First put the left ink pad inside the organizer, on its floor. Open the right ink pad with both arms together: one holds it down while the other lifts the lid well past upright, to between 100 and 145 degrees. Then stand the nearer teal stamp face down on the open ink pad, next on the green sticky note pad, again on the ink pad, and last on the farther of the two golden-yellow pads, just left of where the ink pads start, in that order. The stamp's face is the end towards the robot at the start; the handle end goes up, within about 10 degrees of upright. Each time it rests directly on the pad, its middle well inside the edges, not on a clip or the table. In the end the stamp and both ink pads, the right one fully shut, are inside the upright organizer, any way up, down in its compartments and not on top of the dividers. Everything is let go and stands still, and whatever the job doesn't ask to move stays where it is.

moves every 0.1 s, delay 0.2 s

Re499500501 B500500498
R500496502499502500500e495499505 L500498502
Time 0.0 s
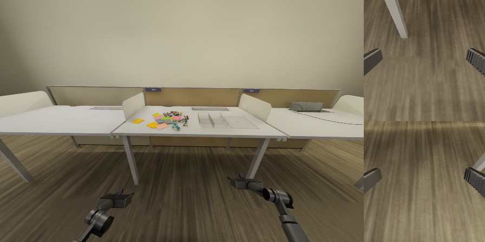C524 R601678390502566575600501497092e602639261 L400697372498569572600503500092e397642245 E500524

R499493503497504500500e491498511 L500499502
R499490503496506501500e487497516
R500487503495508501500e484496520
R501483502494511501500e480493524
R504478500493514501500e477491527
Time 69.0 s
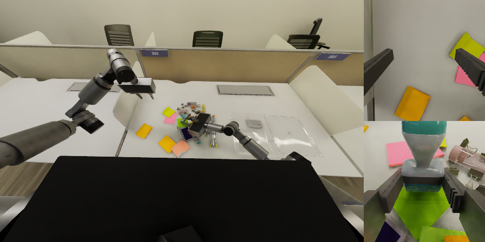C558 R499652346425543550555499584037e612624262 L443619366501594533600500497068e394583308 E500558

hold
R500500500500500501514
R500500500500500501511
R500500500500500500505
hold
hold
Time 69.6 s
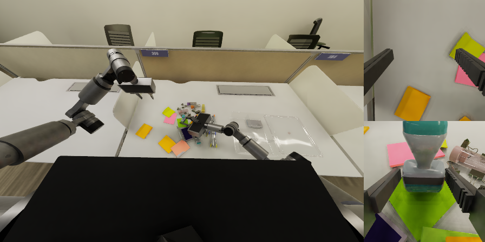C558 R499652346425543550555499584048e612624262 L443619366501594533600500497068e394583308 E500558

hold
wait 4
R500500500500500500493
R500500500500500500493
R500499500500500500486
R500500500500500500486
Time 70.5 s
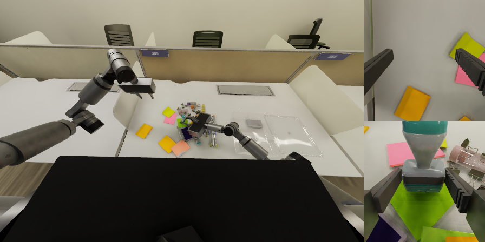C558 R499652346425543550555499584044e612624262 L443619366501594533600500497068e394583308 E500558

R500500500500500500486
R500499500500500500493
R500499500500500500493
R500482500500500500493
R500465500
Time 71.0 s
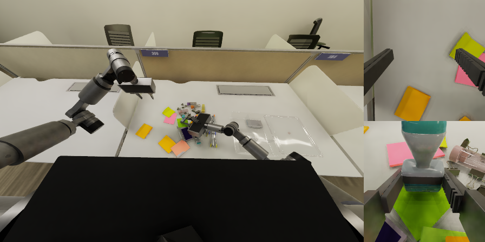C558 R499652346425543550555499584037e612624262 L443619366501594533600500497068e394583308 E500558

R500477501
R501495500
hold
hold
hold
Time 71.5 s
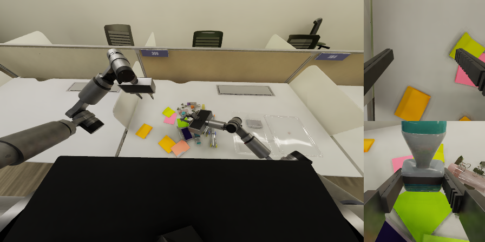C558 R499643346424543549555500584037e612623263 L443619366501594533600500497068e394583308 E500558

hold
R502500496e504500498
R508500484500501499490e515498493
R514499470e527496488
R517499459e534493484
R518499455e535491482
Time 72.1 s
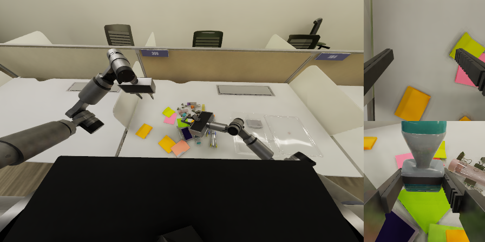C558 R501643341425543550555500583037e616623261 L443619366501594533600500497068e394583308 E500558

R515498458e530491484
R509499472500499501490e519494490
R503500490e508497496
hold
hold
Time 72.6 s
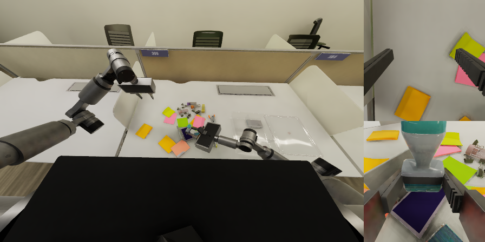C558 R507643321424543549555500584037e630620254 L443619366501594533600500497068e394583308 E500558

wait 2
R499508501e498502497
R497525501e496505493
R497529500e496505492
R499514500e498502496
R500502500
